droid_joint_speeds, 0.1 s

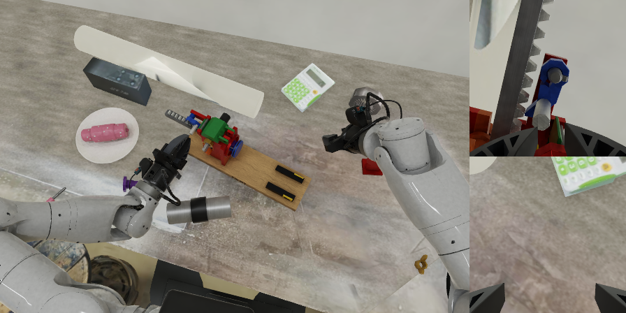R joints 19 -30 -14 -93 94 58 5, 539 -204 193, 46 33 -82, 58 -81 0, 54. L joints -6 -19 55 -123 167 -19 -57, 466 198 131, 95 -30 2, 7 27 96, 26. Camera 105 -29 965, 38 9 -92, 23 -97 0

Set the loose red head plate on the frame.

[0.72, 0.13, -0.87, 0.21, 0.47, 0.02, -0.21, 0.42, -0.32, -0.15, 0.42, 0.00, -0.20, 0.04, -0.21, 0.71]
